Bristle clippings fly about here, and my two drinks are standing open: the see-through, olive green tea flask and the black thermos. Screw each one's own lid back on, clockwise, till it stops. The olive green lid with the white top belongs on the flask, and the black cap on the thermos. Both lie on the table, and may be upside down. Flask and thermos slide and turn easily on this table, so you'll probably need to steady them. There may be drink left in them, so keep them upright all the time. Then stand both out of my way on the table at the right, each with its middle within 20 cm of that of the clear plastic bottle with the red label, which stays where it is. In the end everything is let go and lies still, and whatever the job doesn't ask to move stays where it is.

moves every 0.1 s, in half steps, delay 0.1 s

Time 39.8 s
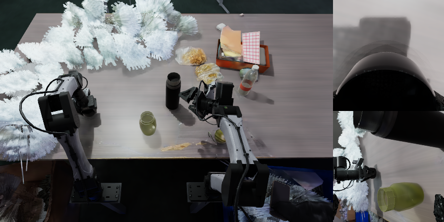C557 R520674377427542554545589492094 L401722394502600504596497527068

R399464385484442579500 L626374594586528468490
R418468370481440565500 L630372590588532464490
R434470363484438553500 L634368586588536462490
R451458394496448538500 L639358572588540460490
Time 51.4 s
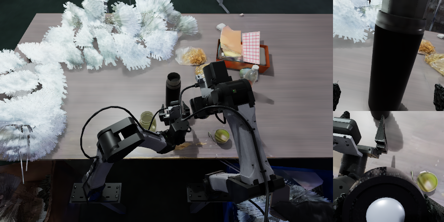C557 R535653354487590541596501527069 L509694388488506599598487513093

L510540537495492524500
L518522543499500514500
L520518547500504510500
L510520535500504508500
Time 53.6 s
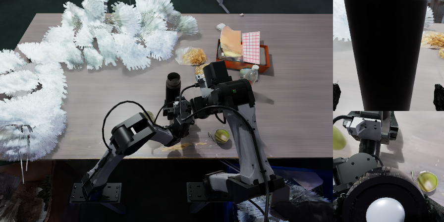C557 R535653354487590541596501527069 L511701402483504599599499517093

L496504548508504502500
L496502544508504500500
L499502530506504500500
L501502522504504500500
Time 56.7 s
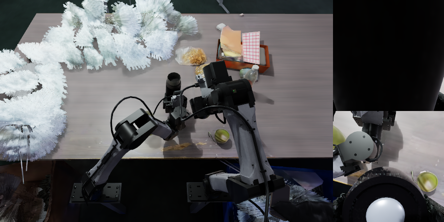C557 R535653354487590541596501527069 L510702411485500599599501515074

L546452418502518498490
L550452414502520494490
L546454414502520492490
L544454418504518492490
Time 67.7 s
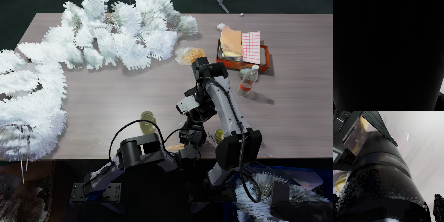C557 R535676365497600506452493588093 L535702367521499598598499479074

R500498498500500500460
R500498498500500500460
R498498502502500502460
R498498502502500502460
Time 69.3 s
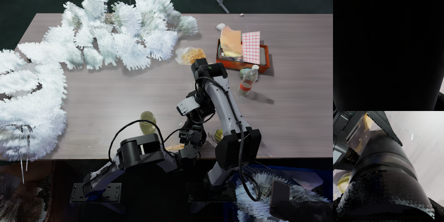C557 R536677365498600504452495587068 L535702367521499598598499479074

R498514502
R498514502
R498516502
R498516502
R498516502
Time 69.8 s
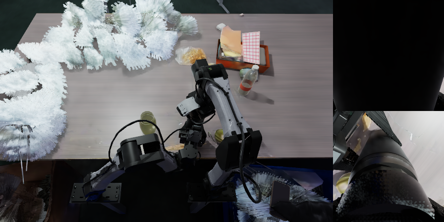C557 R536677365498600506452494587068 L535702367521499598598499479074

R498516502
R498516502
R498516500
R500516500
R500516498
R500516498
R498516500
R498522500494500500505
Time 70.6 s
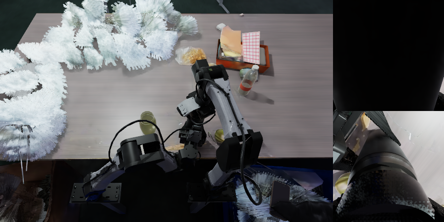C557 R536677365498600507452492587068 L535702367521499598598499479074

R500528498
R498528500
R498528500494500500500
R498528502492500500500
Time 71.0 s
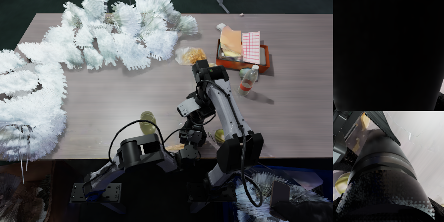C557 R536677364497600508452492587069 L535702367521499598598499479074

R498528502492500500500
R498528502492500500500
R498528502492500500500
R498528502492534502500
R498528502492566506500
R498528502490594508500
R498528502490612510500
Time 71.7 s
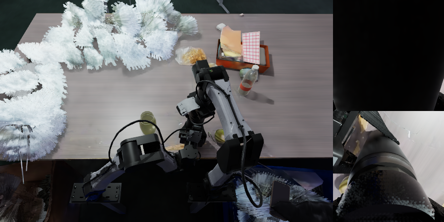C557 R536677364497600509464491593069 L535702367521499598598499479074

R500500500500500500500
R500500500500500500500
R500500502500486498500
R500500504502488498500
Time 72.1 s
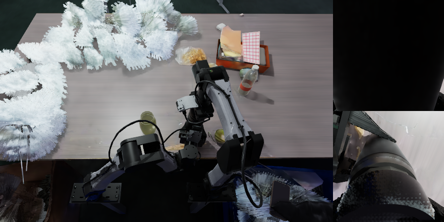C557 R536677364497600509478491597069 L535702367521499598598499479074

R500500504502494500500
hold
R498504506496500500500
R496508508494502500500
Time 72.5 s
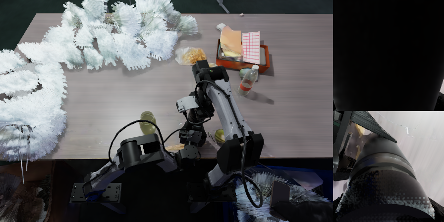C557 R536677364497600509475491596069 L535702367521499598598499479074

R496514510494504500500
R496518510494504500500
R496518510494536504500
R496518508494568506500
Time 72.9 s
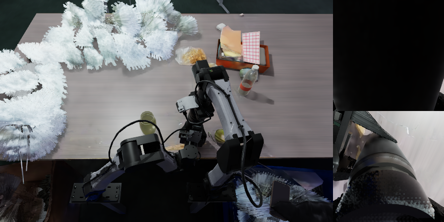C557 R536677364497600508475491597069 L535702367521499598598499479074

R496518508492596510500
R496518508492612510500
R496518508491620512500
R496516510493624512500
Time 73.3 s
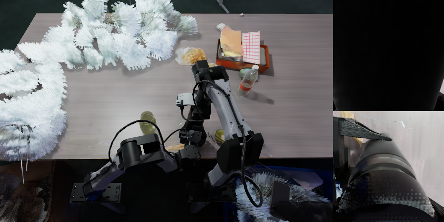C557 R536677364497600508514493599069 L535702367521499598598499479074

R496516510493626512500
R497516512493628512500
R497516512493628512500
R497514512496628510500
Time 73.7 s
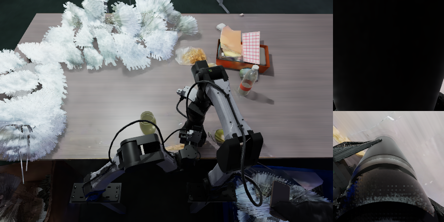C557 R536678364497600508564496576069 L535702367521499598598499479074

R499514514496596508500
R499512514498564504500
R499512514498538502500
R499512514498524500500
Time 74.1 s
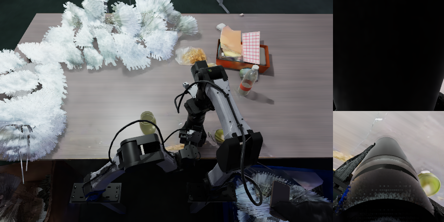C557 R536678364497600508589500545069 L535702367521499598598499479074

R499512514498516500500
R499512514498512500500
R499512514498508500500
R499512512498506500500
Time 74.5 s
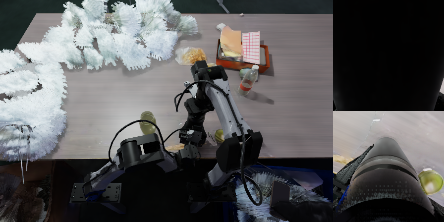C557 R536678364497600508592500539069 L535702367521499598598499479074

R499512512
R499512512
R499512512
R499512512
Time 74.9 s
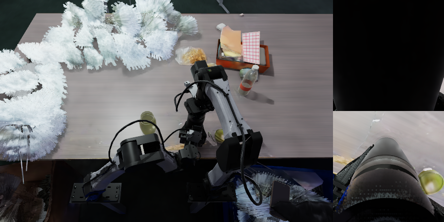C557 R536678364497600508592500538069 L535702367521499598598499479074

R499512512
R499512512
R499510512
R499512512
R499514512
R499518512
R499518512
R501518512
R500518510
R500518510
R502518510
R502518510
R502518510498538502500
R502518510498572506500
R502518510496602508500
R500518510496618510500
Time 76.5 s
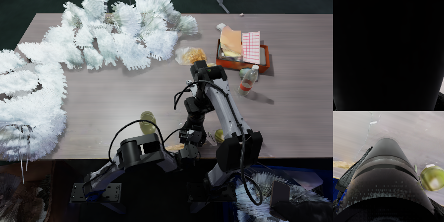C557 R536678364497600509597501523069 L535702367521499598598499479074

R498518510496590508500
R498518510496558506500
R498518510496530504500
R498518510498516504500
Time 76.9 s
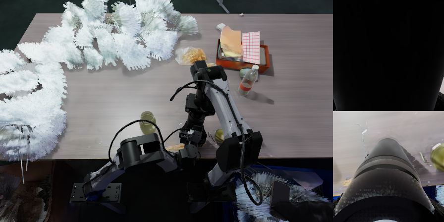C557 R536678364499600509599503484069 L535702367521499598598500479074

R498518510498510504500
R498518510498508502500
R496518510496506502500
R496518510496506504500
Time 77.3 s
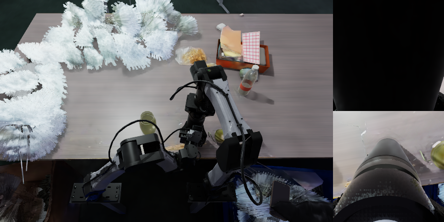C557 R536678364499600509598503480069 L535702367521499598598500479074

R498518510498506504500
R498518510498506502500
R496518510496504502500
R496518510498504504500
R498518510498506502500
R496518510496540506500
R496518510496574510500
R498518510495602512500
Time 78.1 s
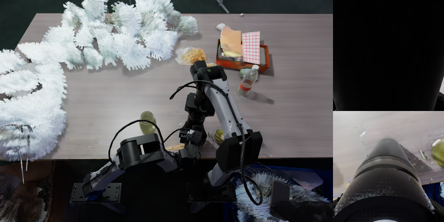C557 R536678364499600510596503473069 L535702367522499598598500478074

R496518510495618514500
R494518508495594512500
R494518508496564510500
R492518506494540510500
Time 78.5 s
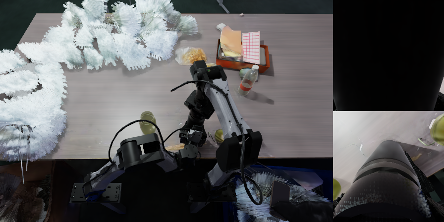C557 R537678364502599511578505437069 L535702367522499598598501478074

R490518504494526510500
R488518503494518510500
R488518503494512510500
R488518503494510510500
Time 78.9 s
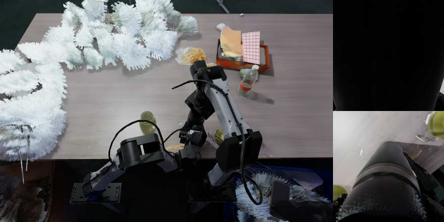C557 R537678365503599511570506429069 L535702367521499598598500479074

R488518503494506510500
R488518503494506510500
R488518501494504508500
R488518501494504508500
